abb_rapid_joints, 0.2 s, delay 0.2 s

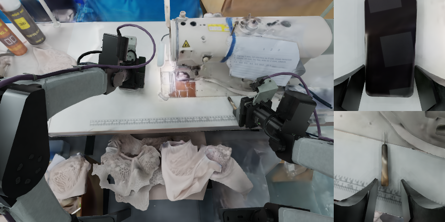R joints -11 85 23 25 -21 -15, 339 -265 21, 80 20 -56, 24 -97 -1, 36. L joints -16 115 72 -4 -4 -5, 478 122 30, 68 -12 -73, -17 -99 0, 77. Camera 79 14 575, 43 -4 -90, -5 -100 2
T_ROB_R: MoveAbsJ [-11.5,85.5,23.3,25.4,-20.9,-14.6], vmax, fine, tool0;
T_ROB_R: g_MoveTo 36.2;
T_ROB_L: MoveAbsJ [-16.2,115.2,72.3,-3.7,-4.5,-4.6], vmax, fine, tool0;
T_ROB_L: g_MoveTo 76.5;

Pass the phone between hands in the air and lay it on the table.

T_ROB_R: MoveAbsJ [-11.7,87.4,22.0,29.3,-21.9,-14.4], vmax, fine, tool0;
T_ROB_R: g_MoveTo 35.9;
T_ROB_L: MoveAbsJ [-16.1,116.4,71.2,-1.6,-4.2,-4.5], vmax, fine, tool0;
T_ROB_L: g_MoveTo 35.3;
